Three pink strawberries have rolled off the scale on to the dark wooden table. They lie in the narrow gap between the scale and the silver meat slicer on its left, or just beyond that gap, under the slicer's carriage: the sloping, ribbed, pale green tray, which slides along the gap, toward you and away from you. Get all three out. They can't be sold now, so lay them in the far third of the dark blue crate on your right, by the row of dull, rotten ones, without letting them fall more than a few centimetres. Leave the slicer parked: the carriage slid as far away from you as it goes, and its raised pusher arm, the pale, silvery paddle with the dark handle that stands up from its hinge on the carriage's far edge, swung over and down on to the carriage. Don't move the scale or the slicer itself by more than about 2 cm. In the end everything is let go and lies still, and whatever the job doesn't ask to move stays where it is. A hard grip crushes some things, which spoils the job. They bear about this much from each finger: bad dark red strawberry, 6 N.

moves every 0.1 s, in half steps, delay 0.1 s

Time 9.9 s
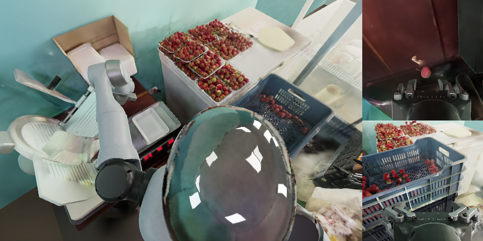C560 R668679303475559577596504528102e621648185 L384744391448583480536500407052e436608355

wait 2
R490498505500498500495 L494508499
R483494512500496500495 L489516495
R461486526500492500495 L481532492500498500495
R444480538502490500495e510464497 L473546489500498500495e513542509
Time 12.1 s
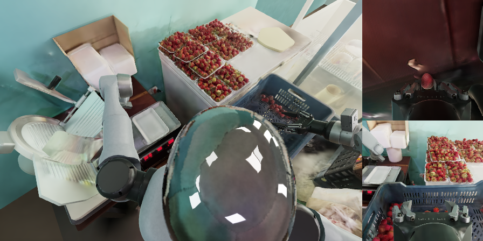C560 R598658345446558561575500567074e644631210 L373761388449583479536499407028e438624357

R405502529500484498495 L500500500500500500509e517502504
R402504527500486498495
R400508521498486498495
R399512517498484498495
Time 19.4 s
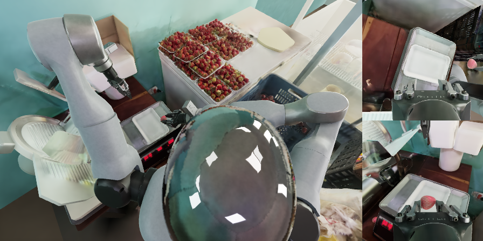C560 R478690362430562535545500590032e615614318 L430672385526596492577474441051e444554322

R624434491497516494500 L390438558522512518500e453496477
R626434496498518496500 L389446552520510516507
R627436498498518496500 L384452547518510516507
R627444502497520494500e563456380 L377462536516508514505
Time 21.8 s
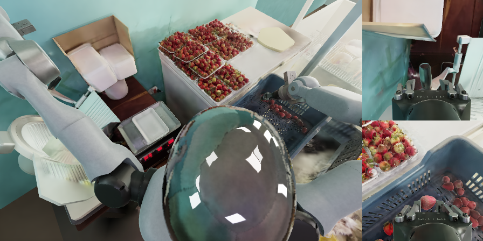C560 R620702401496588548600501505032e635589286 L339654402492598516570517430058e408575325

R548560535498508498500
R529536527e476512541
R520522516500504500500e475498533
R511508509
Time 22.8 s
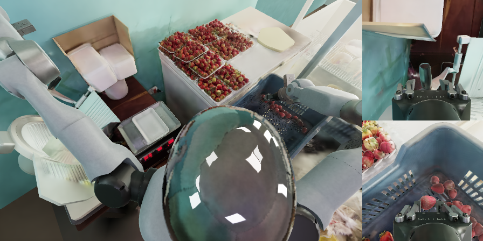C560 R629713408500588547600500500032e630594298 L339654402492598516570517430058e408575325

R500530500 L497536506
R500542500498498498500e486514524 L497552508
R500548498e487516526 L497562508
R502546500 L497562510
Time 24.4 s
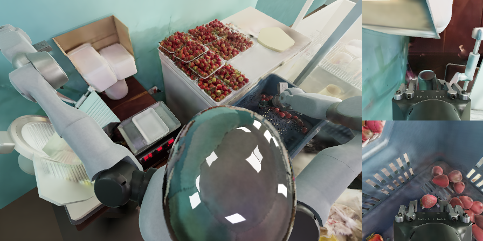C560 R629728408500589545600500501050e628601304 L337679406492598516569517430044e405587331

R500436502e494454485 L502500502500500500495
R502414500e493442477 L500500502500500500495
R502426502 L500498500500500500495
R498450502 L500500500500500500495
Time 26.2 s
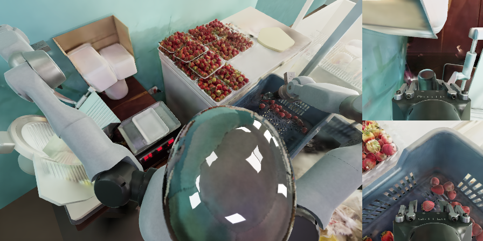C560 R629711408500589546600500501050e627590299 L338677403494599516569515429037e405583328

L523464453493504495500
L529464451493504495500
L531466450493504495500
L535472450495504494500
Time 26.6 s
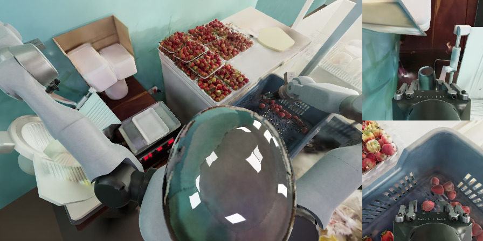C560 R629711408500589546600500501050e627591299 L342670394496599512568511427037e407574323

L537476452495504494500
L543484451509494505500
L543488451522486516500
L556498442526482519500
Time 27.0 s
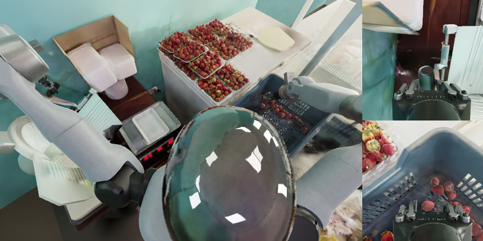C560 R629711408500589546600500501050e627591299 L347664386492598516569517430037e414562313

L560510441528480521500
L564520443528480521500e560438401
L568526444526480519500e549456410
L571538450517486512500
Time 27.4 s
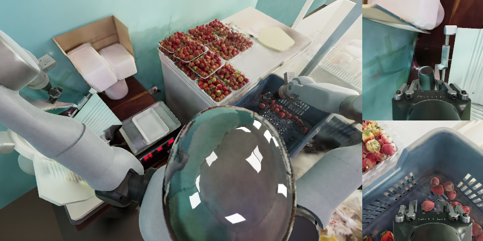C560 R629711408500589546600500501050e627591299 L353662377469588536572547449037e427546294

L573550454511492505500
L570558462
L570564462495502494500
L500500500500500500500
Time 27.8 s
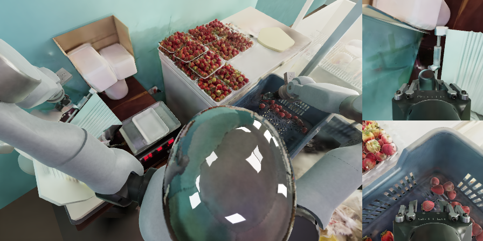C560 R629711408500589546600500501050e627591299 L361666371460582541572556458037e432542286

L500500500500500500500
L470474519507498509500
L487486507
L490488505
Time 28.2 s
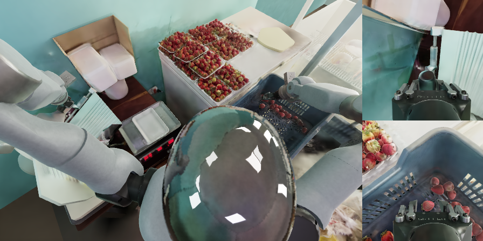C560 R629711408500589546600500501050e627591299 L363668371461582541572555458037e432542287

L490488505
L490488505
L492492503
L496494500
L505500493500500500500
L515508488498502498500
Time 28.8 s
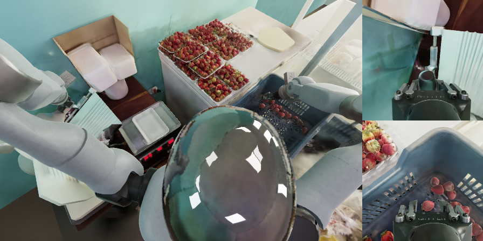C560 R629711408500589546600500501050e627591299 L363667371461582541572556458037e432542286

L524518483
L530524481e490500483
L536532478e484502484
L540538480
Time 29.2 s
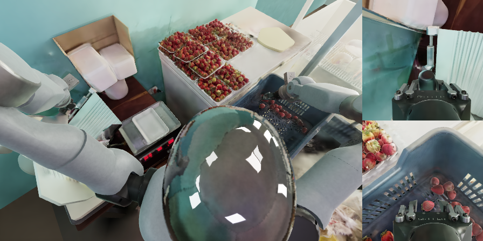C560 R629711408500589546600500501050e627591299 L366669369460582542571556458037e432542285

L540540482
L538540482
L532540484
L533542486
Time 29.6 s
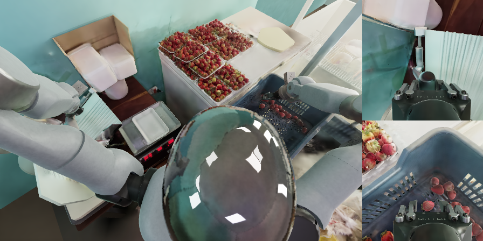C560 R629711408500589546600500501050e627591299 L372675366460582542571556458036e430542285

L531542491
L529542493
L520536498
L513532505
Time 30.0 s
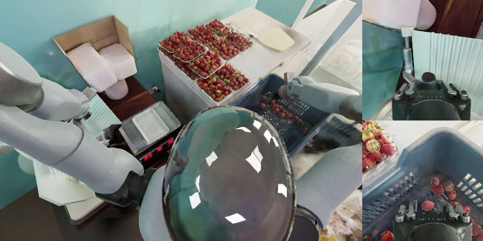C560 R629711408500589546600500501050e627591299 L378683365461582541571555457036e428544289

L492518521
L473506533
L460494543
L458492543
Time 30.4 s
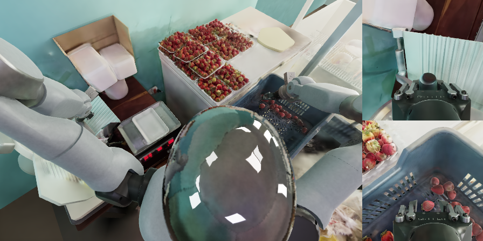C560 R629711408500589546600500501050e627591299 L377687369463583541572554456036e425546293

L464492536
L467492532
L471492529
L471492527
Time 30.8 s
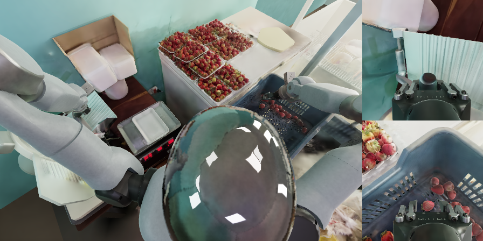C560 R629711408500589546600500501050e627591299 L372687375463584541572553456036e422549297

L476492521e486508504
L476488521
L480484518
L480482516
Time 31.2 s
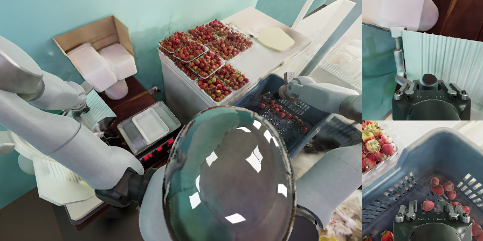C560 R629711408500589546600500501050e627591299 L371689376464585539573552455036e420550298

L480482516
L480482516
L480482516
L480482516
L480482516
L480482516
L480482516
L480482516
L480482516
L480482516
L480482516
L480482516502500504525
L480482516502500504525
L484486516504500504516
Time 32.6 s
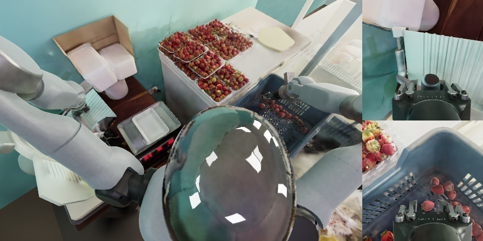C560 R629711408500589546600500501050e627591299 L369688377463584539573552455050e420550298

L493492509
L497496506
L498496504
L498496504
L498496504
L498496504
L498496504
L504484498
L509472493
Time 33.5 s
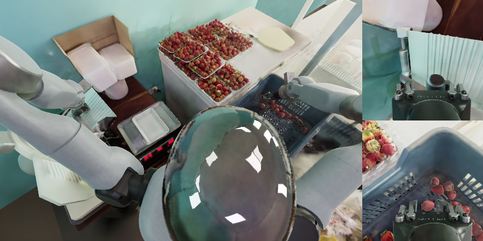C560 R629711408500589546600500501050e627591299 L368686378462584540572554456062e421549297

L526446479498500500500
L539426466496500498500
L569428464485510488495
L593442466472518479495
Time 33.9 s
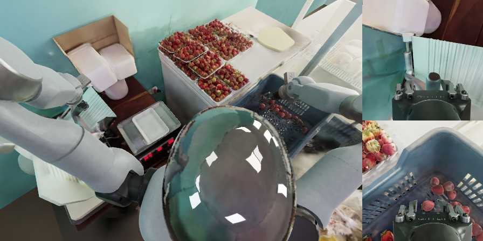C560 R629711408500589546600500501050e627591299 L375674374464585539572551453061e429544289

L606454476463522476495
L611458482461524472495e512496499
L606474480465520474495e497502508
L604488479469516477500
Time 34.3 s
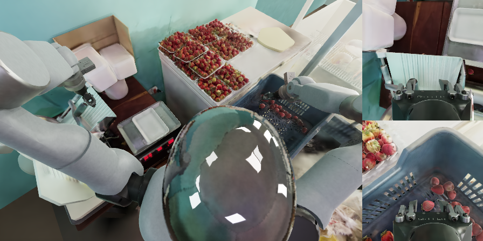C560 R629711408500589546600500501050e627591299 L393665369483596521570527434055e436541284

L603518465474514481500
L596536457480510484500
L596566441487502487500e488504499
L596586435493498491500e486504498
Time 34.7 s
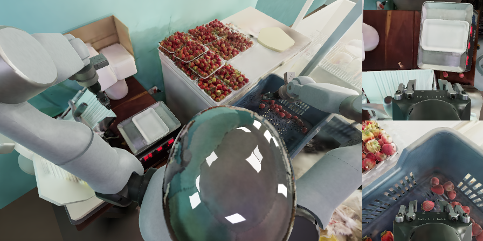C560 R629711408500589546600500501050e627591299 L415667364497600507565507425052e437541287

L596600425495498490500
L590606420495498492500
L564610419495500494500
L542612421496502498500
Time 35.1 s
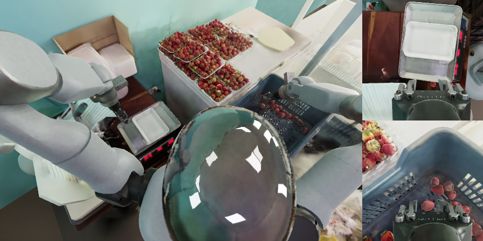C560 R629711408500589546600500501050e627591299 L431686354501600508567506426052e434542290

L502614427496502504500
L474614426495504507500
L452616431495504509500
L447618437497506508500
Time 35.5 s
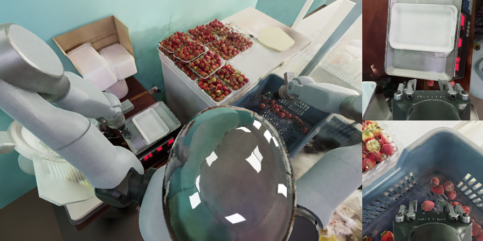C560 R629711408500589546600500501050e627591299 L427708345495599511565511424052e427549303

L456616444494504505500
L465612452494500501500
L474592467
L481576472
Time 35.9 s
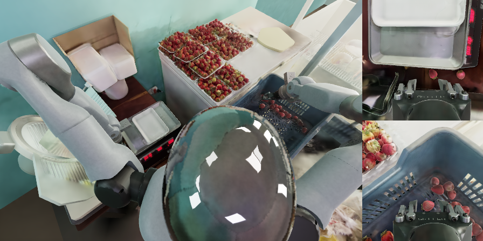C560 R629711408500589546600500501050e627591299 L417731337491599511562514423052e417564320

L492550481
L498532484
L505516487
L506506485
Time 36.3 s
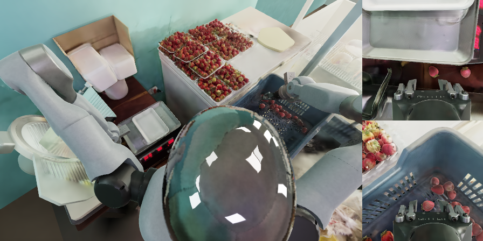C560 R629711408500589546600500501050e627591299 L414740336491599511562514423052e411574326

L509502487
L509502487
L509502487
L509502487
L507502489
L503502492
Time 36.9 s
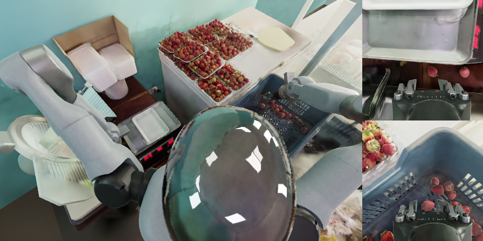C560 R629711408500589546600500501050e627591299 L414740335492599510562513423052e411574326

L501502494
L502502496
hold
hold
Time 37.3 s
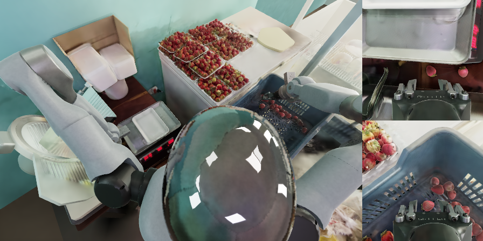C560 R629711408500589546600500501050e627591299 L415740335492599510562513423052e410574326

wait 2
R493492495 L504510500
R489486491502498500500 L506520497500500498500
R476468479502496502500 L508542497498500498495
R466456469502494502500 L508560501498500498495
